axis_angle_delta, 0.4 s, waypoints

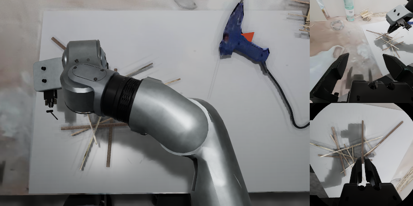R 279 69 72, 1 7 -100, 100 9 2, 5. L 151 283 156, 74 -31 -59, -33 -94 8, 82. Camera 155 -8 688, 15 -7 -99, 3 -100 8

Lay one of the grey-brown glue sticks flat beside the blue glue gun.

right position: -3.3 -14.2 -0.2; rotation: 0.64 0.01 -0.77 13.1; gripper: 0.0
left position: 0.0 0.0 0.0
